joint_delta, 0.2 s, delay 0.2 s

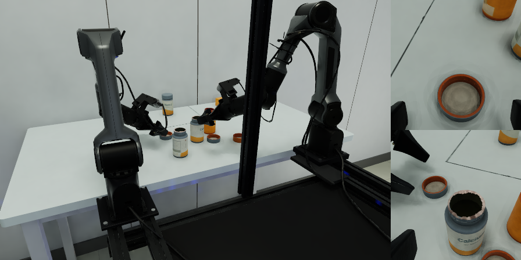R joints 71 97 -27 61 -50 -24, 245 -41 110, 80 36 -49, 41 -91 1, 87. L joints -3 118 -54 92 -50 -36, 364 111 46, 21 -78 -59, -96 -27 0, 87. Camera -546 377 446, 83 -39 -40, -42 -91 0

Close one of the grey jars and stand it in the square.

R474633494385399636490 L482546496428475565489
